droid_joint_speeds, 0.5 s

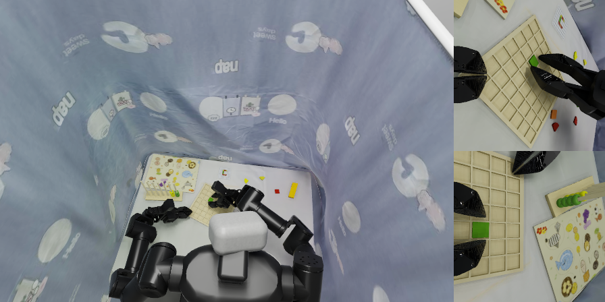R joints -39 -13 62 -86 -23 51 19, 445 133 22, 23 60 -77, 93 -37 -1, 34. L joints 14 29 6 -94 -4 4 -65, 367 239 15, 34 -72 -61, -91 -42 -1, 0. Camera -95 15 1438, 52 3 -85, 8 -100 1

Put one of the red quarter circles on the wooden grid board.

[-0.33, -0.36, 0.29, -0.12, 0.10, -0.26, 0.67, 0.64, 0.00, 0.00, 0.00, 0.00, 0.00, 0.00, 0.00, 1.00]
